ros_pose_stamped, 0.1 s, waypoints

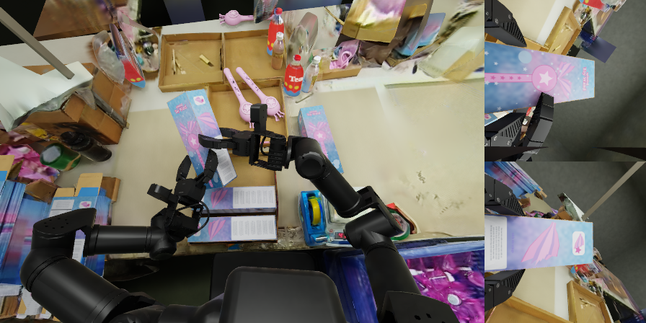R 500 198 282, 35 89 -28, 63 -45 -64, 85. L 453 217 262, 99 -12 -12, -3 -83 56, 108. Camera 162 18 909, 36 9 -93, 4 -100 -8
right_pose: {position: {x: 0.4997, y: 0.1980, z: 0.2820}, orientation: {x: -0.779, y: -0.187, z: -0.342, w: 0.491}}
right_gripper: {position: 0.0851}
left_pose: {position: {x: 0.4529, y: 0.2169, z: 0.2621}, orientation: {x: 0.727, y: 0.176, z: 0.622, w: 0.232}}
left_gripper: {position: 0.1078}

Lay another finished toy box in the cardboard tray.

right_pose: {position: {x: 0.5002, y: 0.1881, z: 0.2820}, orientation: {x: -0.782, y: -0.222, z: -0.333, w: 0.477}}
right_gripper: {position: 0.0648}
left_pose: {position: {x: 0.4125, y: 0.2252, z: 0.2621}, orientation: {x: 0.736, y: 0.175, z: 0.614, w: 0.226}}
